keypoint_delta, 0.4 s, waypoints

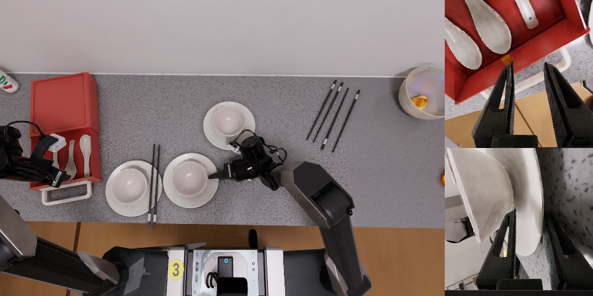R -21 821 142, -87 48 -11, 48 88 5, 23. L -464 727 132, 6 100 8, 93 -3 -36, 31. Camera 843, 0 96 28, 100 -1 0

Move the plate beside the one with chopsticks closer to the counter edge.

R497498500498498500503505501 L506500552515496511501504465
